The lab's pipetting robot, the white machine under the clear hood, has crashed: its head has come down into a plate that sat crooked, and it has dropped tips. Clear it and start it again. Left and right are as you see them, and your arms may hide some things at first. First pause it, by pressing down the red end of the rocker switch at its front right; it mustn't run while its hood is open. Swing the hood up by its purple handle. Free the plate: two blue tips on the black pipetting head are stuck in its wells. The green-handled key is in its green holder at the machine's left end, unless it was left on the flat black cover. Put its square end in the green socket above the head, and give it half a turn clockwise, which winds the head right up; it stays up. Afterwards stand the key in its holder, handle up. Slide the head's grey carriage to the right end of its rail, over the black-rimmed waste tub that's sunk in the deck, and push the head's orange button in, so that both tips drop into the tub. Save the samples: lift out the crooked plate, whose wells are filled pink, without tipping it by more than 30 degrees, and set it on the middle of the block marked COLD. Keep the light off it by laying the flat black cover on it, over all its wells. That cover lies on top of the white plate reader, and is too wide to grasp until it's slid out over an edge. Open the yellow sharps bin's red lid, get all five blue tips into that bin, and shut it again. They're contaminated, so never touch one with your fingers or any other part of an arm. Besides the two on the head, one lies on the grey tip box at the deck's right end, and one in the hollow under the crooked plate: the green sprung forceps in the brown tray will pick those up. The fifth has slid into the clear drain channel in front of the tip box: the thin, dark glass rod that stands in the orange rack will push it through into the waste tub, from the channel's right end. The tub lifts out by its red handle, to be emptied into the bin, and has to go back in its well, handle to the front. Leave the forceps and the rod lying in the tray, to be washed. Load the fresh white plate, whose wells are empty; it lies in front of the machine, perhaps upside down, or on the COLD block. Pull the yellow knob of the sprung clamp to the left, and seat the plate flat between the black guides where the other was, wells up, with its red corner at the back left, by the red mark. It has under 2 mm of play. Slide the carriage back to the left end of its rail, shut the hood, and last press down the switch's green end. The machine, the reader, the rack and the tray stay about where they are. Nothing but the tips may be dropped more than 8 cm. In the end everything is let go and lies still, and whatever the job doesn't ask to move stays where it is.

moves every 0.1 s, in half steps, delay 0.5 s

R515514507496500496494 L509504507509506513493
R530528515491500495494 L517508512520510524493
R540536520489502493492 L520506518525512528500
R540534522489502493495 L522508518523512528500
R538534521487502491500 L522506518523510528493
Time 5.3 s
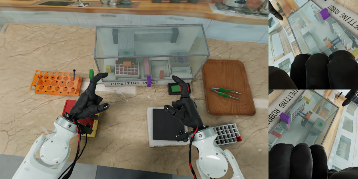C565 R528643310405493530471489405094e583632187 L482644312600502509491508599091e416632199

R538534523487502491500 L522504516523510528493
R536534523487502491493 L524504516525512528500
R538534523485502491493 L524504516525512530500
R536534523485502491500 L524504518523512530493
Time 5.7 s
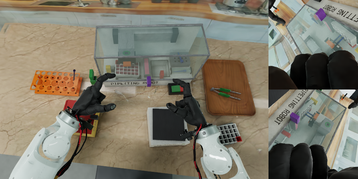C565 R534650313405499530470483406082e585632189 L486646315598521503499491600085e414633205

R536534525485502491500 L522504516523512528493
R534534525483502490493 L522504516525512528500
R536532525483502490493 L524504516525512528500
R534532525483502490500 L524502516523512528494
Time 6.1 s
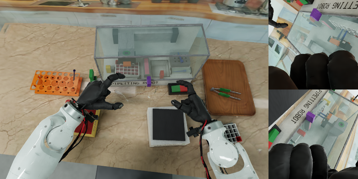C565 R541657317405508531468474409076e588631193 L491648317591541500511475596078e413633212

R532534525483502488500 L523502514523512528494
R530534523483502488500 L523504514525512528500
R530534523481502486500 L523504514525514528500
R528534523483502486500 L523502514525514528493
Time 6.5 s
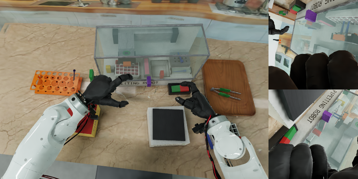C565 R548665321407518531465466413069e590631197 L496650320580560502526463589071e412633220

R526532524485502485500 L523502514525512528493
R515540513491502491500 L523504512525512528500
R507544505 L523504512525512528500
R498542500 L521502512525512528493
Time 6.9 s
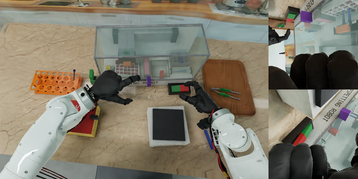C565 R555673326409531529460457419069e592631203 L500651323566575507542456579065e412632227

R498532500 L521502512523512528493
R496520498 L521502510525514528500
R496510498 L523502510525514528500
R496494496 L523504510525512526492
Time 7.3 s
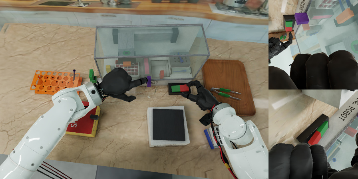C565 R559680328412539528456455423069e593631208 L505653325550585517558453566058e412631234

R495478494 L521502510525512526492
R496464496 L521504508525514526500
R502458500 L521504508527514528500
R502474500 L521504506527514526500
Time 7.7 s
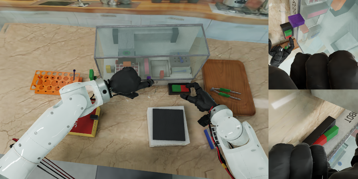C565 R559683329412538529455456422069e592631209 L508654327535590527572456554051e413629240

R502490500 L521504506527514526500
L519504506527512526500
L517504506525512526500
L516506504527514526500
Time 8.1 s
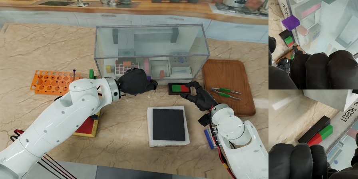C565 R558677329412539528456454423069e593631208 L512656330518588543586464537042e414627247

L517504506526512524500
L510504501515508513500
L510504503515508515500
L509508505524510522500
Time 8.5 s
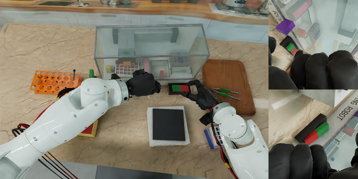C565 R558676329412539528456455423069e594630208 L515657331507582557593475525042e415625251

L510508503528512523500
L510508503528512523500
L506506501515506513500
L504502500
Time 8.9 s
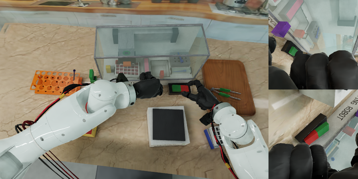C565 R558676329412539528456455423069e594630208 L517659332499571570598487514042e416623256

hold
hold
hold
R520504496 L502520502502502500500
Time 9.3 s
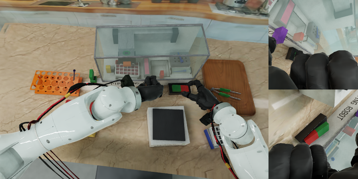C565 R558676329412539528456455423069e594630208 L519661333495558581600500506042e417622258

R539506492498500502500 L502542502
R551508491 L500556500498504502500
R554506493 L502556500
R552502495 L500544518
R552500497 L499538530
R552500499 L499526534
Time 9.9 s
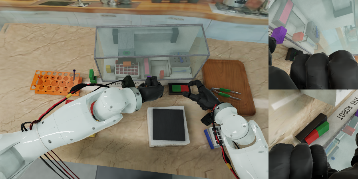C565 R561676328412538527456454423069e595629207 L519664334496556583600499505042e418622258

R554500499 L499520530
R552496501 L502510516500500500460
R552496501 L501502506500500502460
R532498501 L503482486498502500489
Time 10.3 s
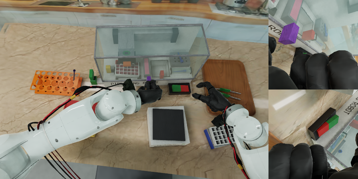C565 R570677327412538527456453423069e598627207 L519672336497557582600500503042e420623259

R512498503 L503466472498502500489
R500498502 L502450462496500498489
L504442457496500496490
L504434461496500496490
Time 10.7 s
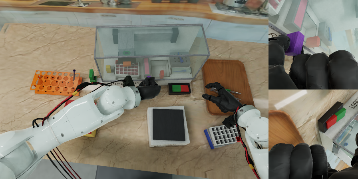C565 R581676326411538527457453423069e601625207 L519676340497558582600501504015e422623260

L503432464496500498490
L503438472496502498490
L504434478
L502428478496500498490
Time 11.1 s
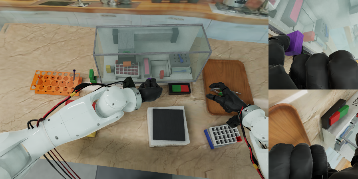C565 R583676326412538527456453423069e601624207 L519670334496560580600501504014e419622260

L502428480
L503426488498500498490
L503422490496500498490
L503424494498500496490
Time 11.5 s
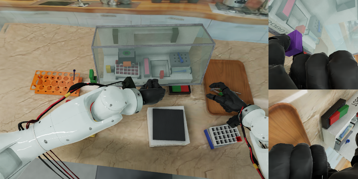C565 R583676326412538527456454423069e601624207 L520658327497563577600501503014e416621259

L502422500498500496490e499472530
L502418504496500498490e500462540
L501420508
L501420514500500498490
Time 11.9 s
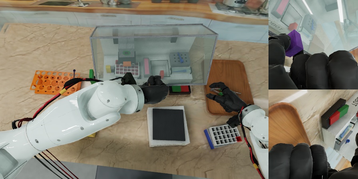C565 R583676326412538527456454423069e601624207 L520643323496567574600502503014e416619261

L502418520498500496490
L502420522498500496490e502450542
L501422528e498438544
L499418536502498498490
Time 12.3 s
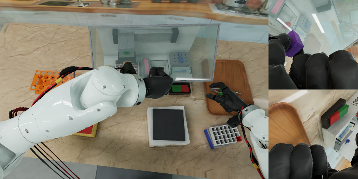C565 R583676326412538527456454423069e601624207 L520630322497570571600502503013e417614266

L499426534498498498490
L500426540e500424538
L498426546500498500491e497416536
L498440540
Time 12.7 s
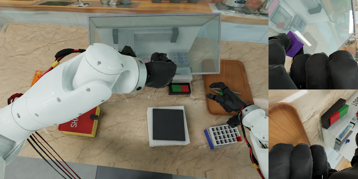C565 R583676326412538528456454423069e601624207 L520616325498574568600501502013e419607272

L498448540500498498491
L499456536496500498491
L499464530e499444514
L498472526498498500491e497448510
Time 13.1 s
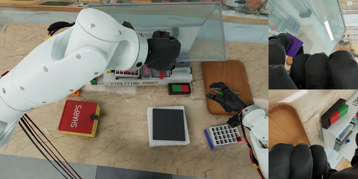C565 R583676326412538528456454423069e601624207 L520603331498576565600501502012e419595279

L498476524
L498476524
L500484516e496460502
L499486514500498500492e492454501
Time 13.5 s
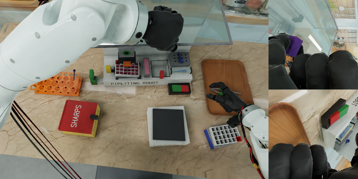C565 R583676326412538527456454423069e601624207 L519595337499577564600500502012e420586283

L499488514
L499488512500500500492
L499488512e498464500
L499488512e496456498
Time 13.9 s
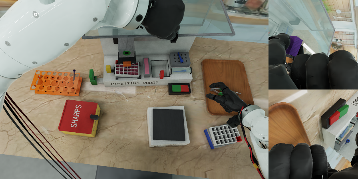C565 R583676326412538527456454423069e601624207 L519591341498578563600500503012e420579284

L499488512500500500492
L499492506
L500494502
hold
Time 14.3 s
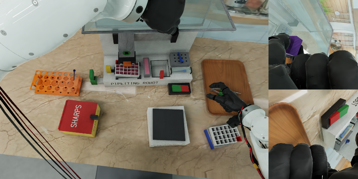C565 R583676326412538527456454423069e601624207 L519589343498579562600500503012e419572284

hold
hold
hold
hold
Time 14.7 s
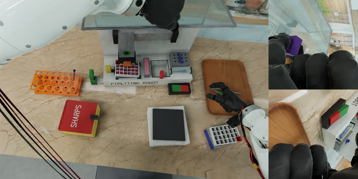C565 R583676326412538527456454423069e601624207 L519588345498579562600500503012e419568284

hold
L500498500500500500514
L500498500500500500512
L500498500500500500507
L500504500
L500506500
L500504500
L500504500500500500521
L500504500500500500521
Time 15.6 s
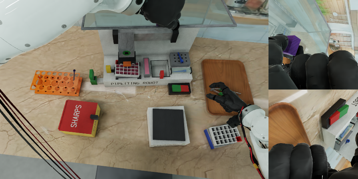C565 R583676326412538527456454423069e601624207 L519587345498578562600500503018e419568284

L500502500500500500510
hold
hold
hold
hold
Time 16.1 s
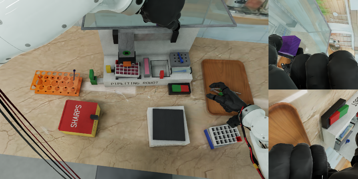C565 R583676326412538527456454423069e601624207 L519587345498579562600500503033e419568284

L500474478
L500450456
L494472454504502500500
L484514463506502501500e460478480
L479544466504502504500e456482476
L473544470507502505500
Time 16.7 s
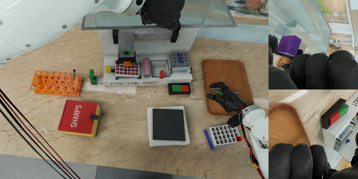C565 R583676326412538527456454423069e601624207 L519587343498579561600500504038e418567284

L475544472
L475550474502502502500
L474552476502502504500e466504477
L474552476e468500477
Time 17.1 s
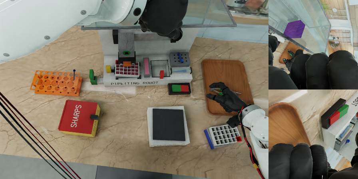C565 R583676326412538527456454423069e601624207 L517587335498577564600501502038e413566281

L472548481502502504500
L472548483
L472552483500502502500
L470552485502500504500
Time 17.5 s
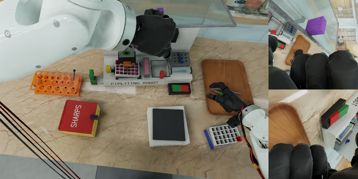C565 R583676326412538527456454423069e601624207 L513596329498575566600502501038e406567277

L469554487
L471554489498500504500
L469554493
L469552493500502504500
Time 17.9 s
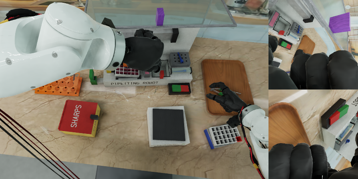C565 R583676326412538527456454423069e601624207 L508604327498574567600504499038e401569273

L467552495
L467552495498500504500
L466552499
L468552501496498504500
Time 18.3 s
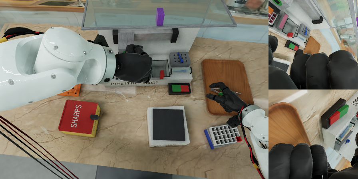C565 R583676326412538527456454423069e601624207 L502614325496573568600506499038e396572269

L466552505496498504500
L465550507498498504500
L463550508497498506500
L465550509497498506500
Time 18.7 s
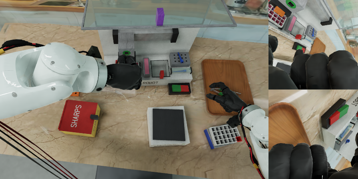C565 R583676326412538527456454423069e601624207 L496624324495572569600509498038e393575265

L465548513496498504500
L463548514496498504500
L461546518497496506500
L463546518497496506500e500518496
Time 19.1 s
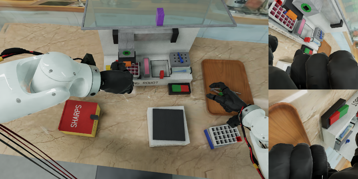C565 R583676326412538527456454423069e601624207 L489635325492573568599512498038e391577262

L464546519497498506500e502518498
L465546517495496507500
L464542521495496507500
L466542521497498506500
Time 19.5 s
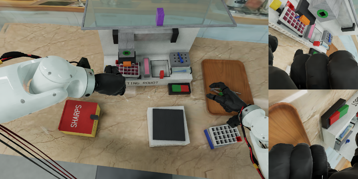C565 R583676326412538527456454423069e601624207 L482645328489574567599516499038e390578261

L464542525497496506500
L466542525495496507500
L465538529495496509500
L465536529495496509500
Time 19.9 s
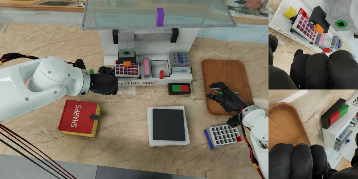C565 R583676326412538527456454423069e601624207 L475653332484575565598520500038e390581261

L480522518
L483520516496498504500
L482522518496498504500
L478522520497498506500
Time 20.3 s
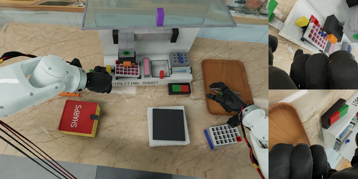C565 R583676326412538527456454423069e601624207 L468661337479575562597525502038e392582263

L487512511
L491508511
L489508513498498502500
L489510513
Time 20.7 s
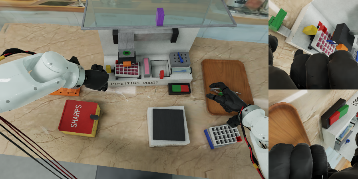C565 R583676326412538527456454423069e601624207 L464665341476576560596528503038e394583265

L491508509498498502500
L491508509
L491510509498500504500
L491510509
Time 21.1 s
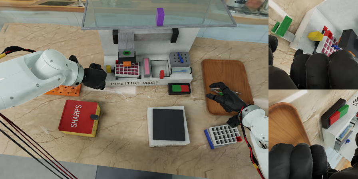C565 R583676326412538527456454423069e601624207 L460668343473576559595531503038e396583267

L496504504
hold
hold
hold
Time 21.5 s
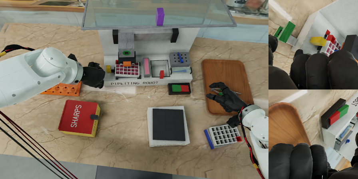C565 R583676326412538527456454423069e601624207 L459670345471577558594533504038e397584268

L498500504486492497500
L499498508469486495500
L496506520478490496500
L493520529490494497500
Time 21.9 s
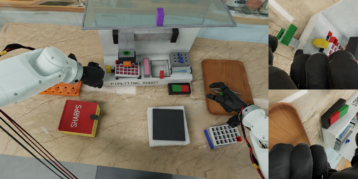C565 R583676326412538527456454423069e601624207 L458671346471577557594533504038e398584269

L488534519494496499500
L487536515
L493522507
L498508502500500502460
L500502500500500500460
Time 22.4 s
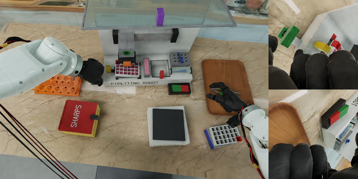C565 R583676326412538527456454423069e601624207 L457673348470585542595531505038e402585273

L500502500500500500493
L498502500500500500494
L498502500500500500494
L498500500500500500494
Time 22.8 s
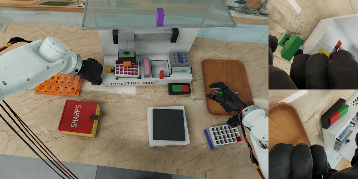C565 R583676326412538527456454423069e601624207 L455677350469586541595531505025e406587275

L498470500
L498440500
L498452504
L499478506
L504496500
L504496500
